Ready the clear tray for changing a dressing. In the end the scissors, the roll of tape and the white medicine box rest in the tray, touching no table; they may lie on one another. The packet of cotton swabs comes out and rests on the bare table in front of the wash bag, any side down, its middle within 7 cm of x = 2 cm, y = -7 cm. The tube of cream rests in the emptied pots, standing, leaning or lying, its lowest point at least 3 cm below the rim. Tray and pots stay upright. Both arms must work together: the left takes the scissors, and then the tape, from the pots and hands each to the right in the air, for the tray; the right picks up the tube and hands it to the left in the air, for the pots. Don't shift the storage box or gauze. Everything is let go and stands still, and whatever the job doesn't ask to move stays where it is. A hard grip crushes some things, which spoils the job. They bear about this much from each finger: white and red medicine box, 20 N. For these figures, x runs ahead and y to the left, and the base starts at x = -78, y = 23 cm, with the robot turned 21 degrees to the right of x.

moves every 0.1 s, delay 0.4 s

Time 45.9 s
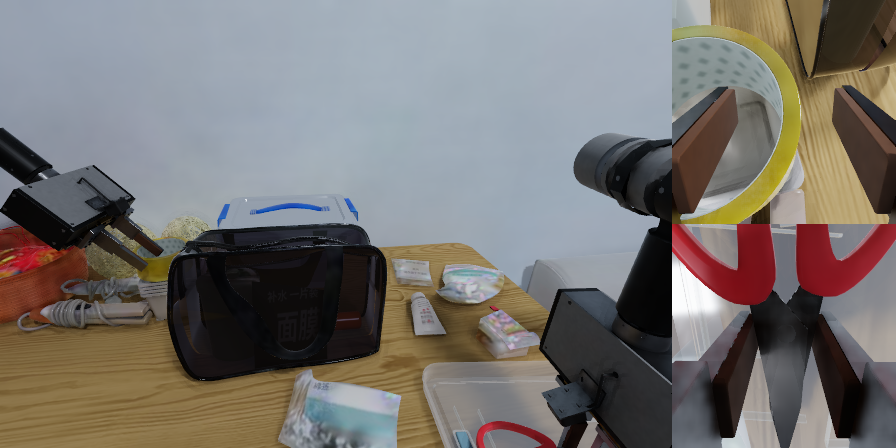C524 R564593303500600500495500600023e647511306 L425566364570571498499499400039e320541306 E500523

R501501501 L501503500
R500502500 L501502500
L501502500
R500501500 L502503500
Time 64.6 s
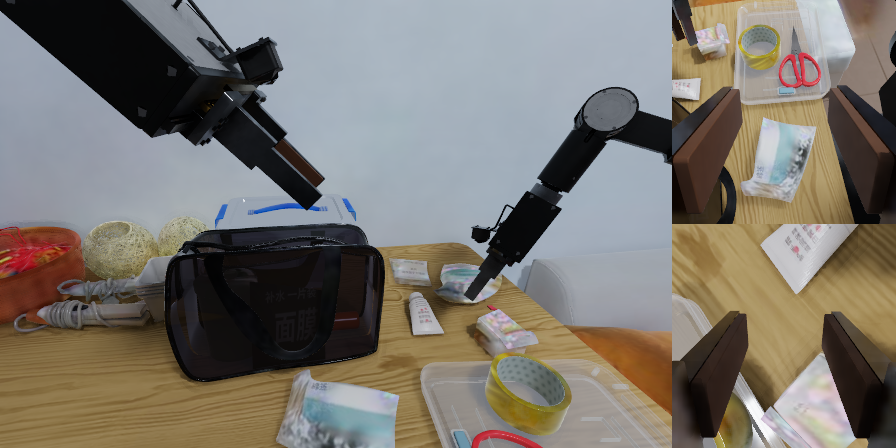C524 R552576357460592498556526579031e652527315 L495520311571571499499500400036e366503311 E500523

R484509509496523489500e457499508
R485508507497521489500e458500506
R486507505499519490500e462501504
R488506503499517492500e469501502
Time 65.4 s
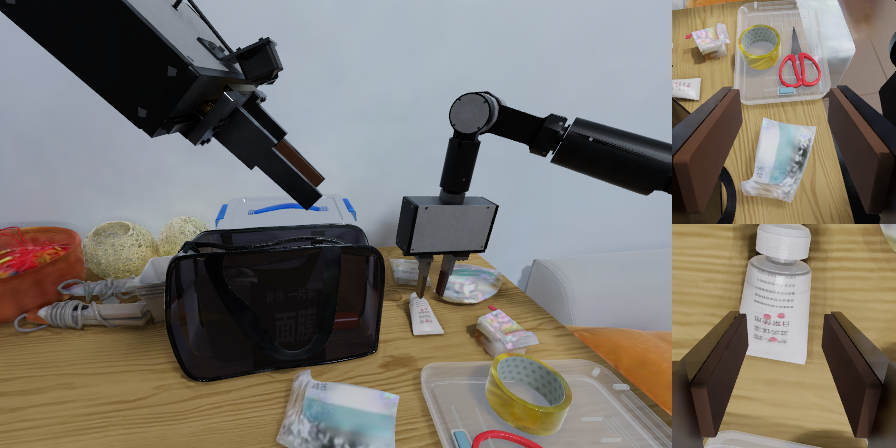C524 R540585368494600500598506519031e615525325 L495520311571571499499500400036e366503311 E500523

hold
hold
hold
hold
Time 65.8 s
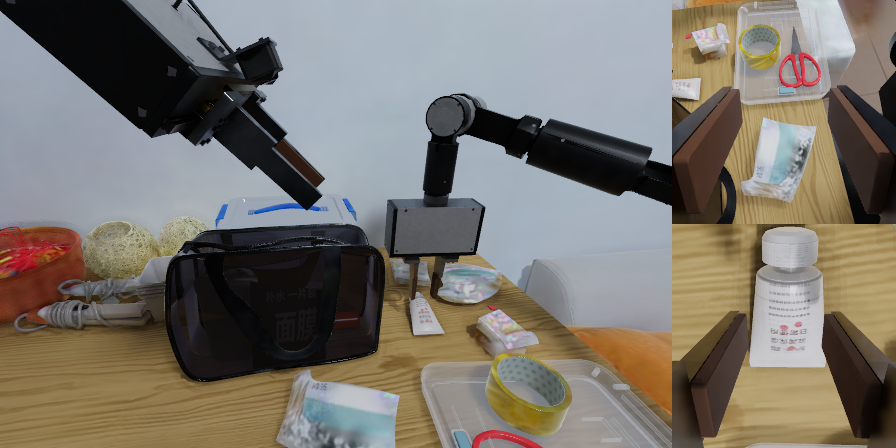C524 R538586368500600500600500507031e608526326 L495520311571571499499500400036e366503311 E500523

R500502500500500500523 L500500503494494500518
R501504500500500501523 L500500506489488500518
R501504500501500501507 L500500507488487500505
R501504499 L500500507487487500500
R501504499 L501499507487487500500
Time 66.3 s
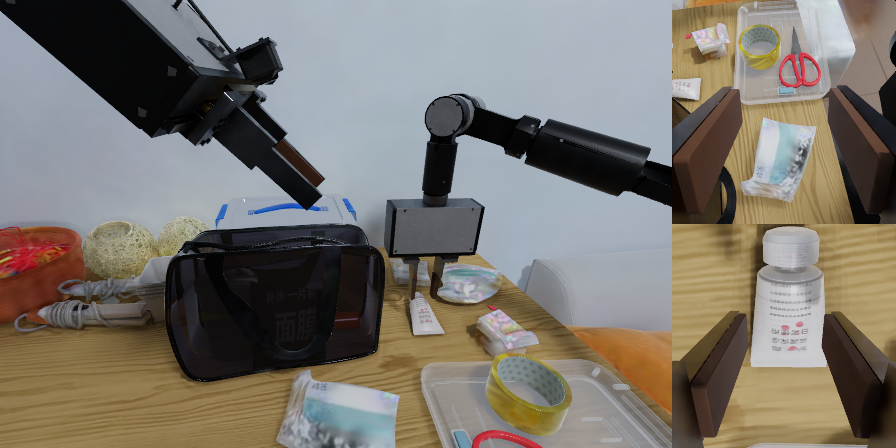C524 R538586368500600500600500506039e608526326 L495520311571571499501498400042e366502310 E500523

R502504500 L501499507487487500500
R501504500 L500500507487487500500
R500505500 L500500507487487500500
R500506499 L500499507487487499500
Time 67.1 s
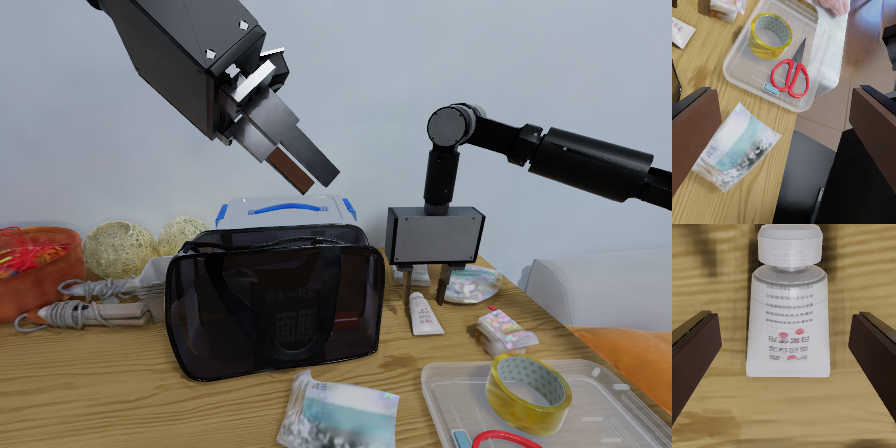C524 R538589368499600500600501507054e611527326 L496520316571571499539460417054e366499307 E500523

R501505500 L500500507487488500500e503503505
R501503500 L500499504492493500500e503507509
R500503500 L501500503494493500500
R500504499 L501500505491491500500
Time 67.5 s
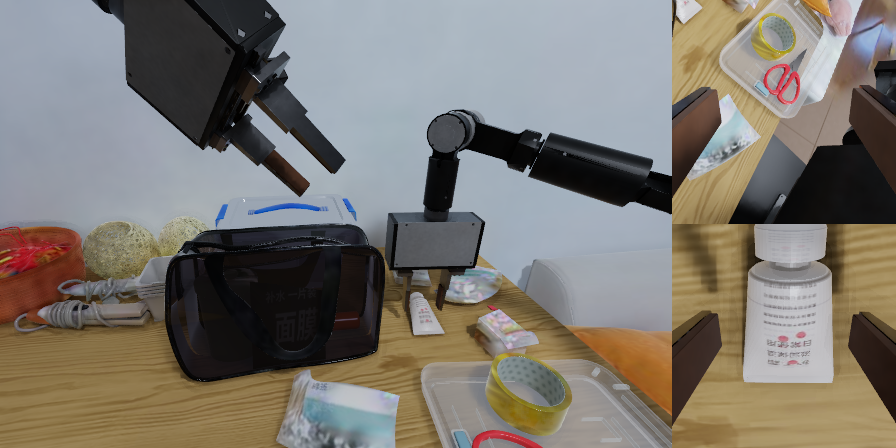C524 R538592367499600500600501507054e611528327 L496520319571571499554446435054e366497305 E500523

R500504499 L500500504492492500500
R500503500 L500500504493493500500
R501503500 L500500504493493500500e502505506
R501503500 L500500504493493500500e502507508
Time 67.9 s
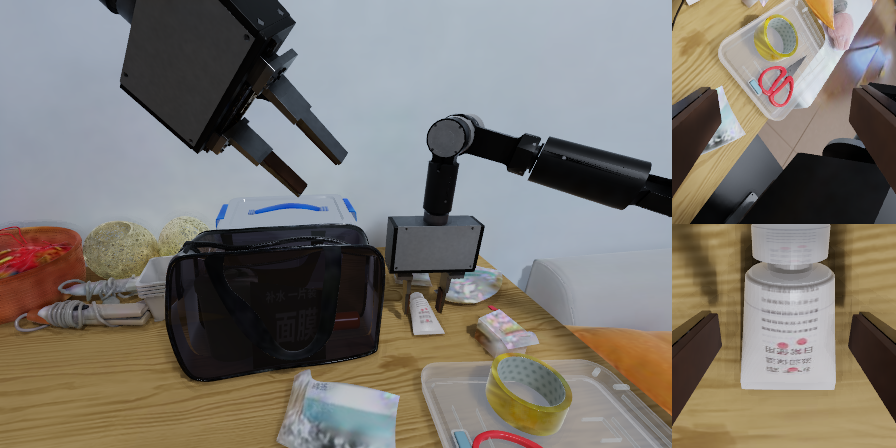C524 R538593367499600500600501507054e612529327 L496519321571571499562438452054e367498306 E500523

R500503500 L500500503494494500500
R500502499 L500500503495495500500
R500502499 L500500502495495500500
R500502500 L500500502495495500500
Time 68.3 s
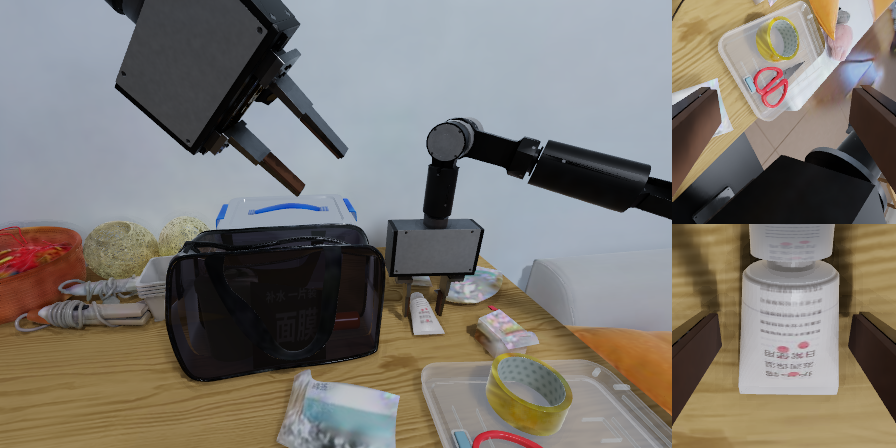C524 R538594367499600500600501507054e612529327 L496519323571571499566433466054e367498306 E500523

R501502500 L501500503496496500500e501505506
R501502500 L501500503496496500500e502506507
R500502500 L500501502496496500500
R500502500 L500500502496496500500
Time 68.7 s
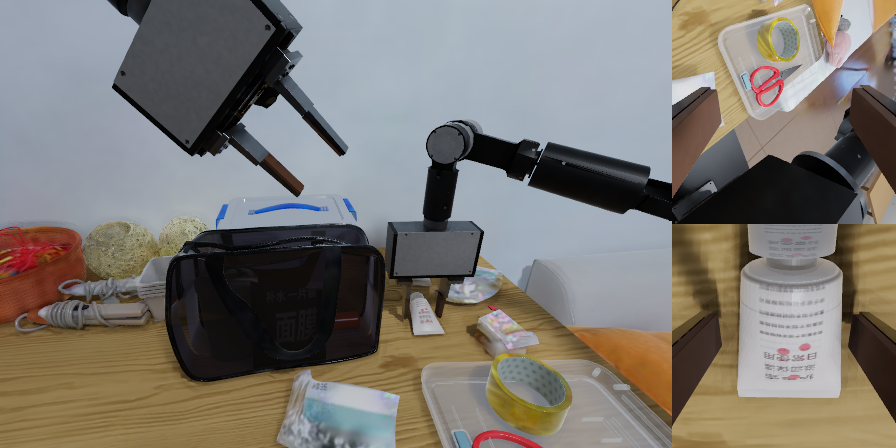C524 R538595367499600500600501507054e612530327 L496519324571571499569431477054e368498307 E500523

R500502500 L500500502496496500500
R500502500 L500500502495495500500
R500502500 L500500502495495500500e501504504
R500502500 L500500503496496500500e501505505
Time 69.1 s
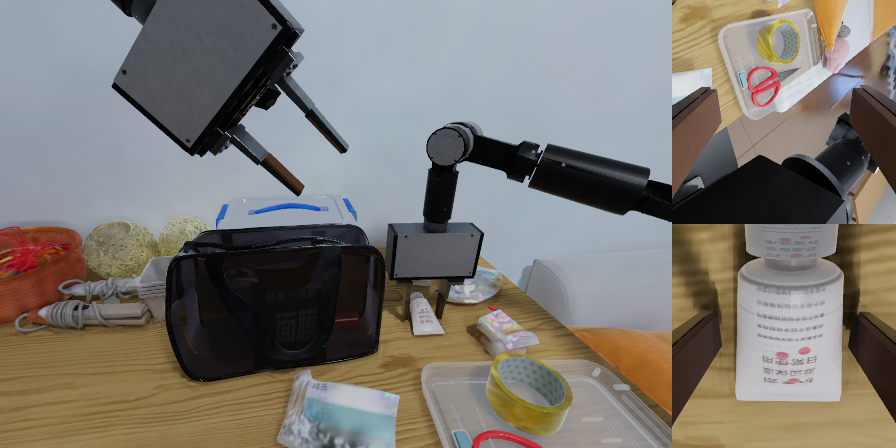C524 R538596367499600500600501507054e613530328 L496519325571571499570430486054e368499308 E500523

R501502500 L501500502496496499500
L500500501498498500500
hold
hold
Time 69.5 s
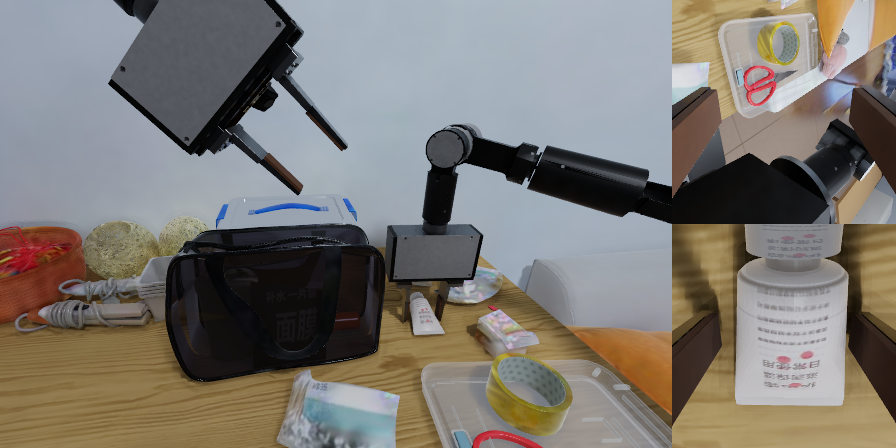C524 R538597367499600500600501507054e613530328 L496519326570571499571430496054e369500308 E500523

hold
hold
R500500500500500500460
R500500500500500500460
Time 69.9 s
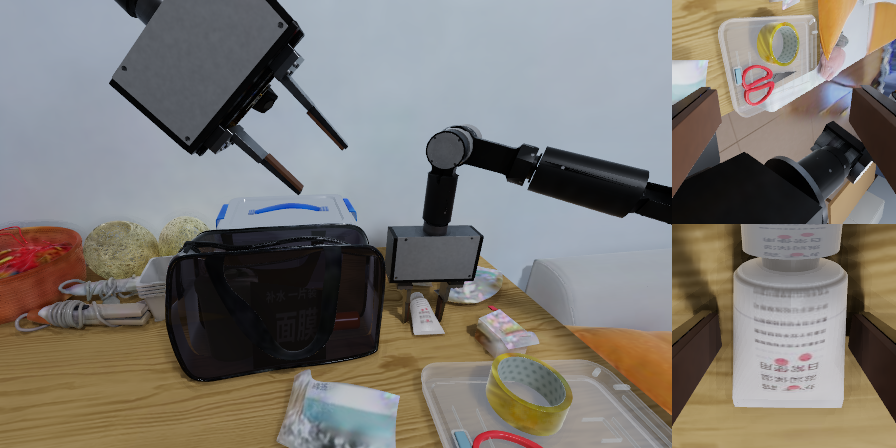C524 R539597367499600500600501507054e613531328 L496519327570571499571430499054e369500309 E500523

R500500500500500500460
R500500500500500500460
R500500500500500500460
R500489498
R500478497
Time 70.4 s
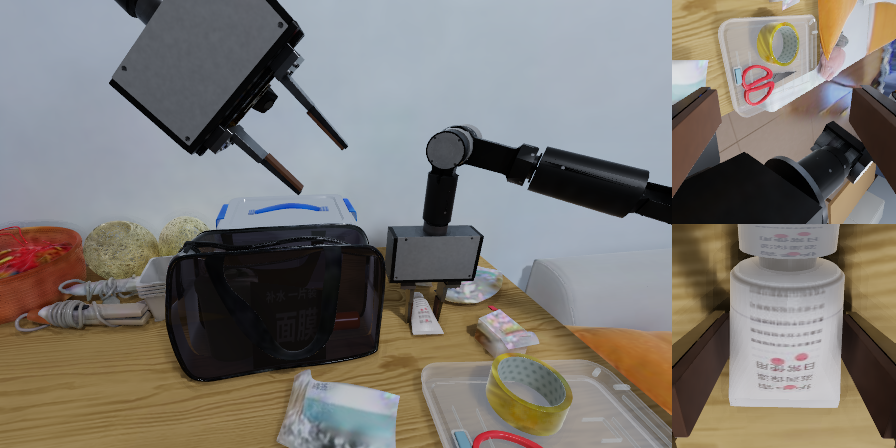C524 R539597367499600500600501507044e613530328 L496519327570571499571430499054e369500309 E500523

R499467495501498501490
R499460492501497502490
R498467487504491504490
R496478482506486506490
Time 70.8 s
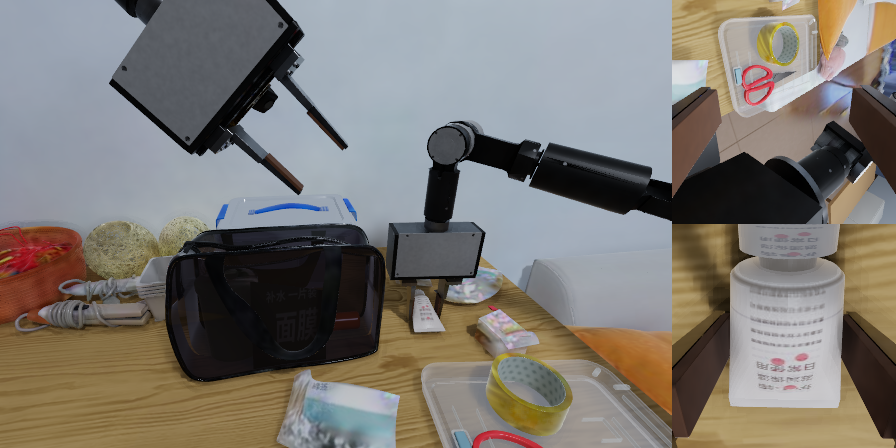C524 R539594366499600500600501506043e613529327 L496519327570571499571430499054e369500309 E500523

R496481480506485506490
R496481481506485507490
R497482481506485507490
R497482480506485507490
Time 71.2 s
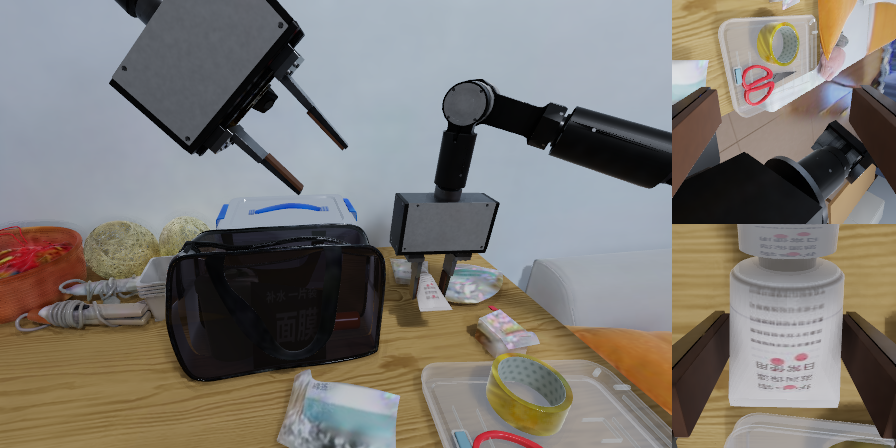C524 R538580361494600504599505516043e616522323 L496519327570571499571430499054e369500309 E500523

R496481480507485507490
R496481480507485506490
R497481481506485506490
R497482481506485507490
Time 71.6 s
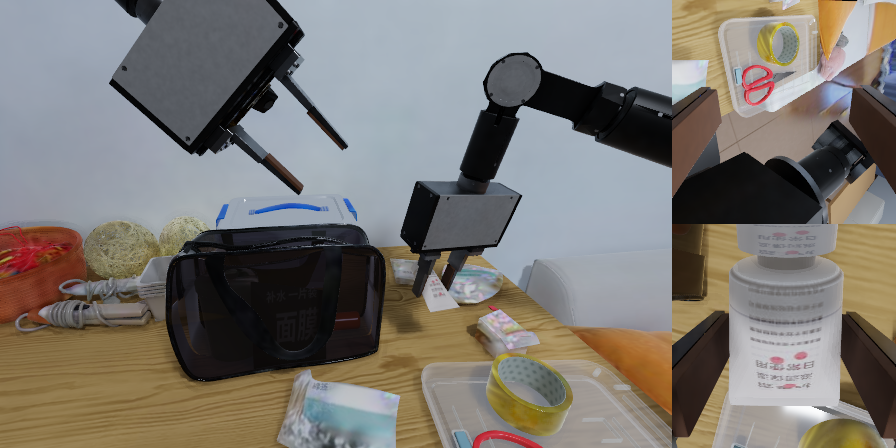C524 R536572353483598511591512539043e626519320 L496519327570571499571430499054e369500309 E500523

R492482483506485507490
R487481485506485507490
R483481487506485507490
R482481488506485506490
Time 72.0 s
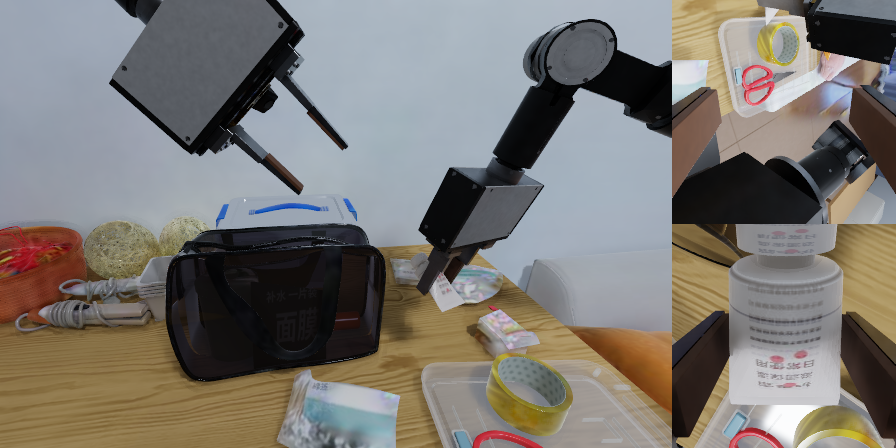C524 R534564344470594515579515560043e634518318 L496519326570571499571430499054e369500309 E500523

R482481488506485506490
R481481487506485507490
R481481487506485507490
R482481488506485507490
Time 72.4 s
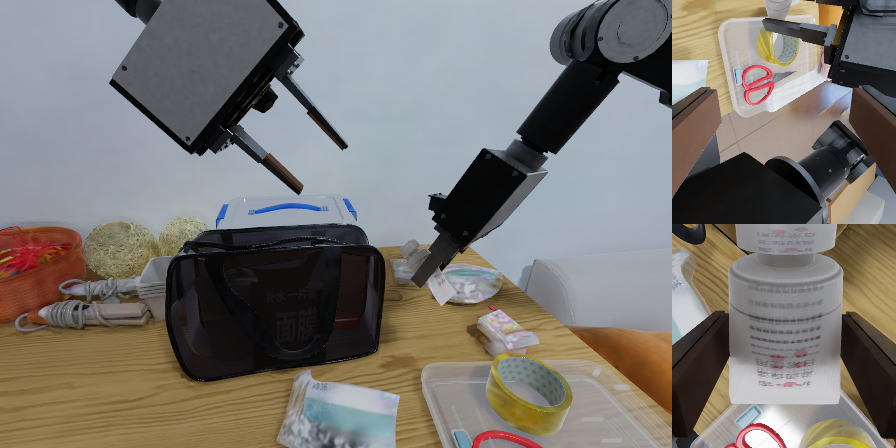C524 R528556338457589515561516578043e637519318 L496519326570571499571430499054e369500309 E500523

R481481488507485507490
R482481488507485506490
R481481487506485506490
R481481487506485507490
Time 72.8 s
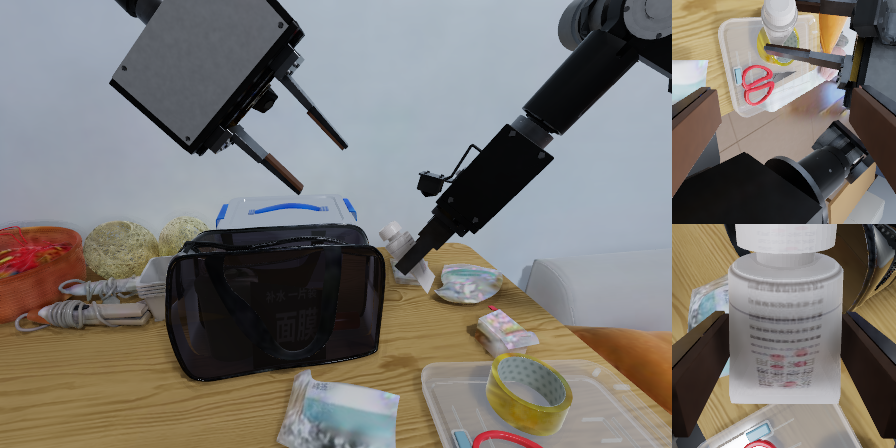C524 R519548333445583512540513591043e636521319 L496519326570571499571430499054e369500309 E500523

R481481488506485507490
R481481488506485507490
R489490493503491504490
R498498498
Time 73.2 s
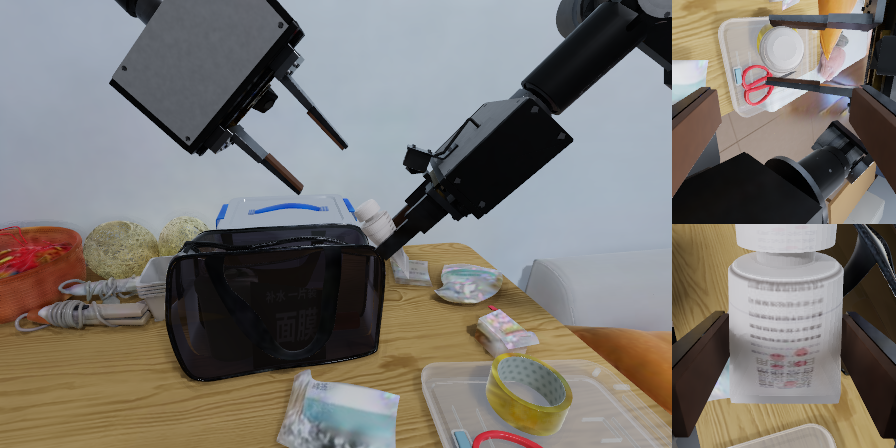C524 R511539328435576507517506598043e633523321 L496519326570571499571430499054e369500309 E500523

hold
hold
hold
L504504498500499499500
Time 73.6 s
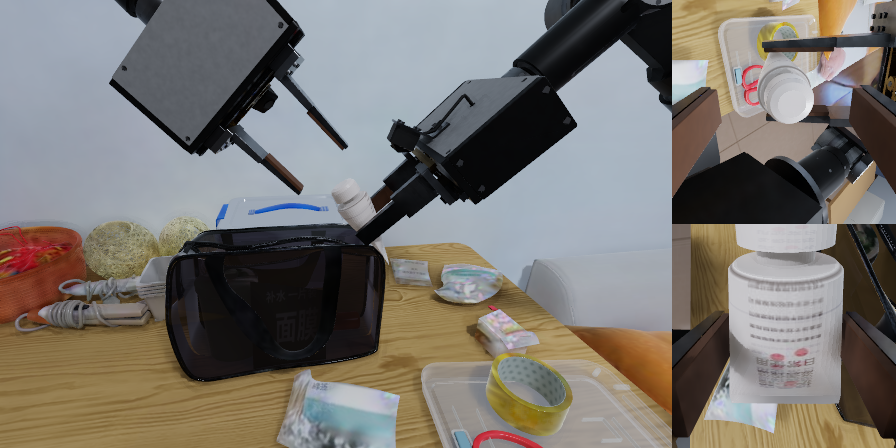C524 R506534324429571501501500600043e629526324 L496519326570571499571430499054e369500309 E500523

L508508497501498498500
L507509497
L503505498
L504505499
L506506499
L506506499
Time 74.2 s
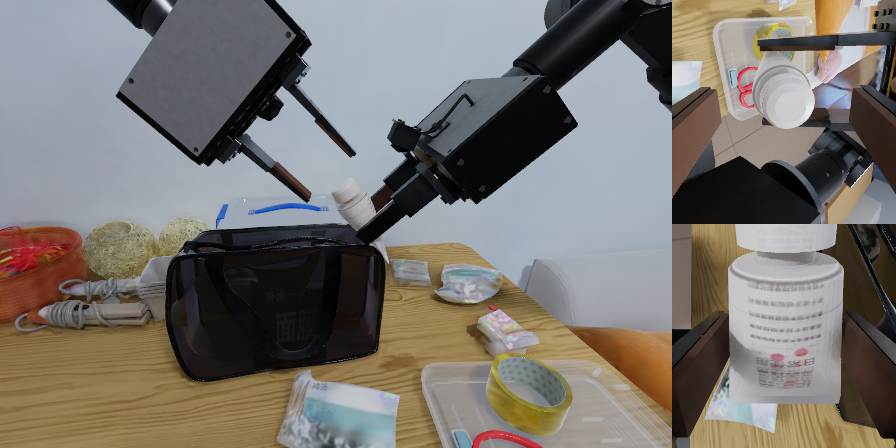C524 R506533324429571500501500600043e629526324 L498521326572570501570428500054e369500308 E500523

L506506500
L505506500
L504505500
L504504500
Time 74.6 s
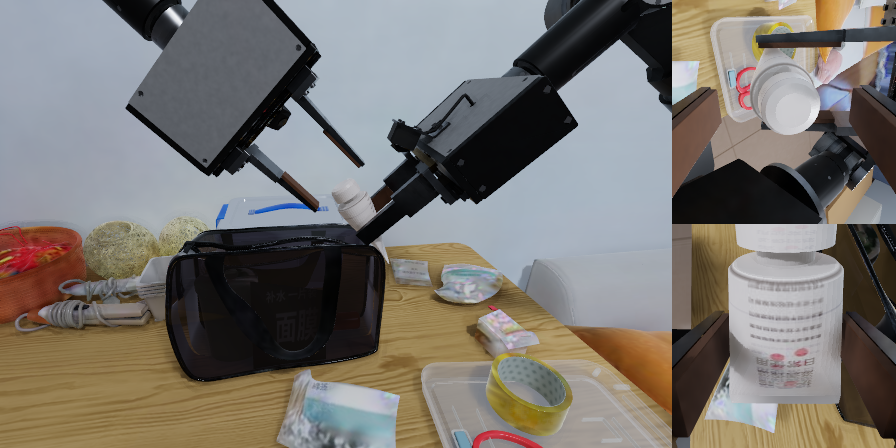C524 R506533324429571500501500600043e629526324 L500523325572570501570428500054e369500309 E500523

L504504499
L503504499
L503504500
L503503500
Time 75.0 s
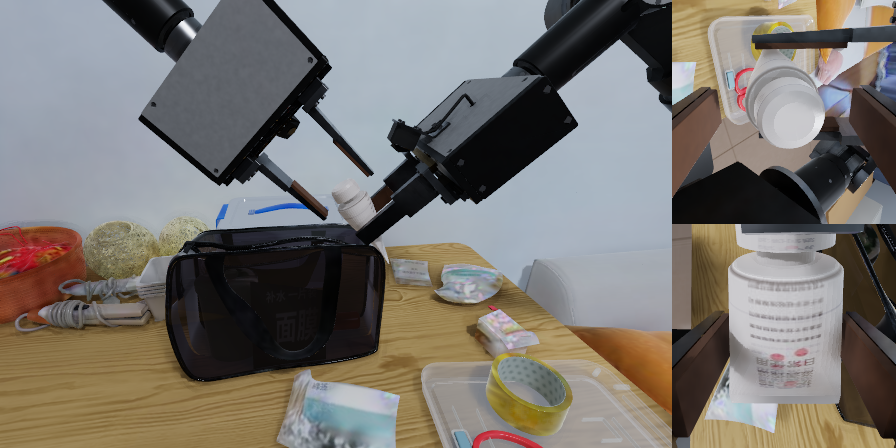C524 R506533324429571500501500600043e629526324 L502525325572570501570428500054e371500309 E500523

L502503500
L502503500
L502502500
L502502500
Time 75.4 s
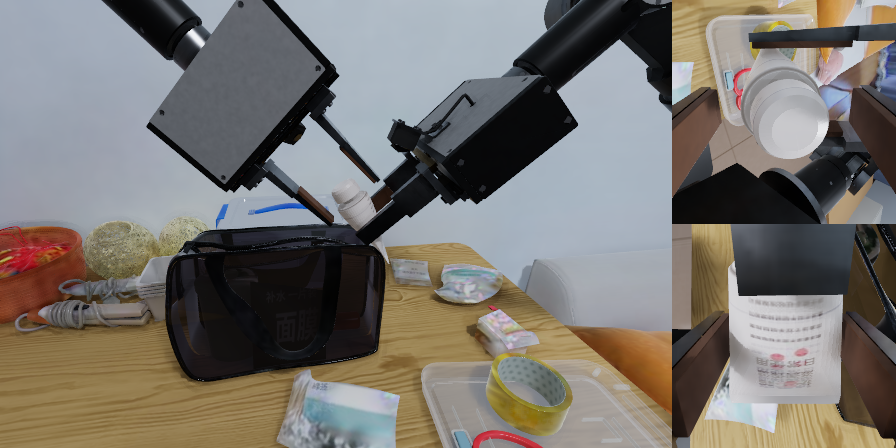C524 R506533324429571500501500600043e629526324 L504526324572570501570428500054e371500309 E500523

L502502500
L501502500
L501502500
L502503500
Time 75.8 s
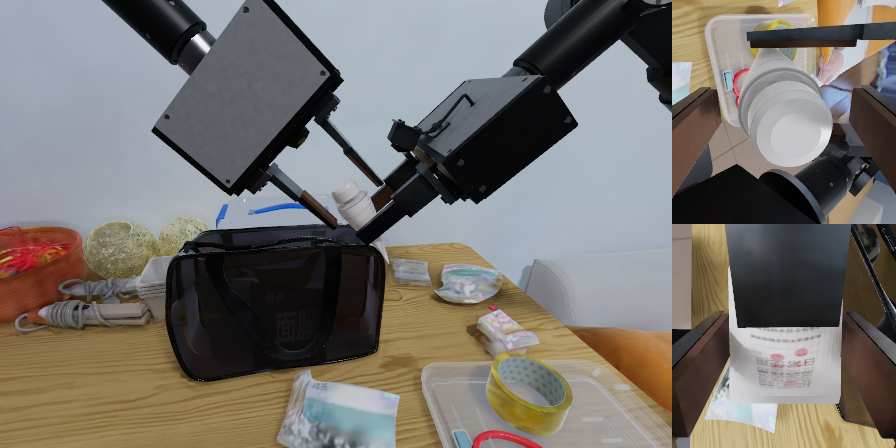C524 R506533324429571500501500600043e629526324 L505527324572570501570428500054e372500309 E500523

L502503500
L501502500
L501502500
L502502500
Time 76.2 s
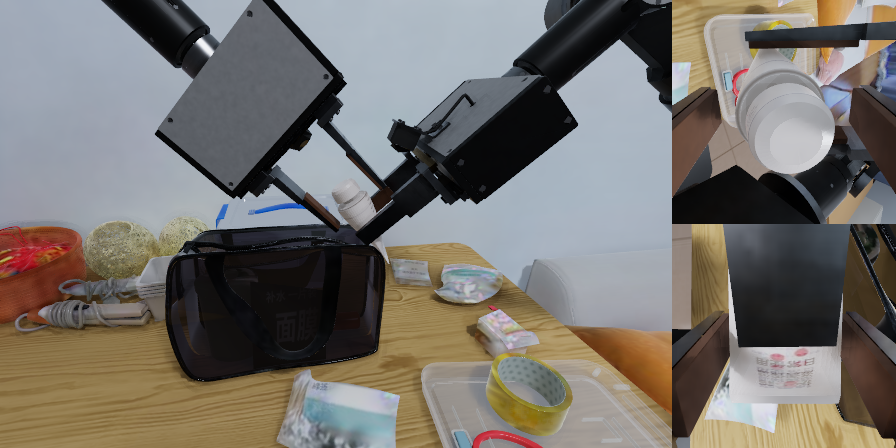C524 R506533324429571500501500600043e629526324 L505528324572570501570428500054e372500310 E500523

L502502500
hold
hold
hold
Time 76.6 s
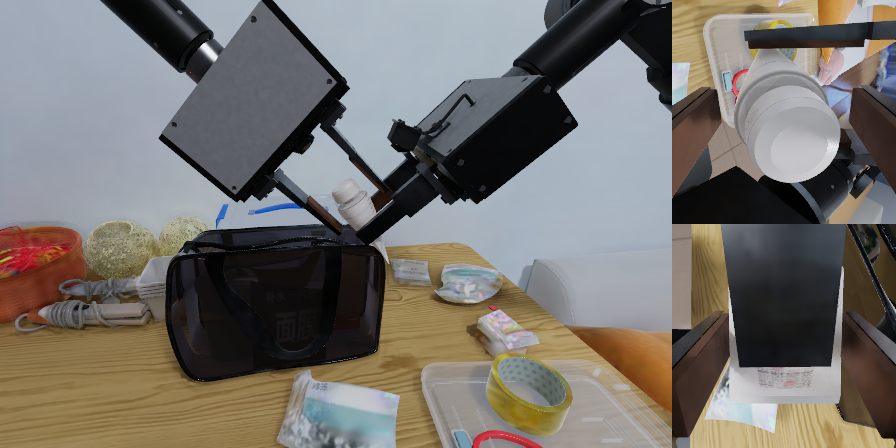C524 R506533324429571500501500600043e629526324 L506529324572570501570428500054e373500310 E500523

hold
L500500500501499500460
L500500500501499500460
L500500500500500500468
L500499500500500500469
L500500500500500500469
